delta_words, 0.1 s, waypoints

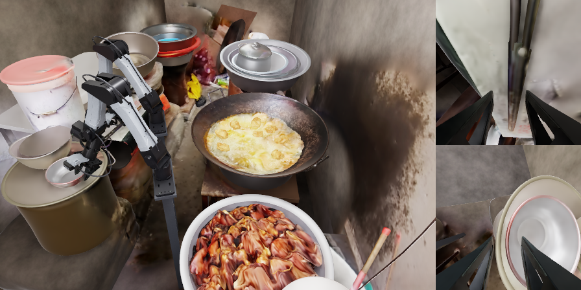R -578 863 861, -45 83 -34, -85 -28 45, 46. L -553 924 1330, 9 99 13, -94 4 33, 53. Camera 948, 0 63 78, 100 0 0

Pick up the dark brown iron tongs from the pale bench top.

R left 2 down 14 away 1 cw 2 tipright 1 close 1 L left 11 down 5 away 8 tipleft 1 close 1
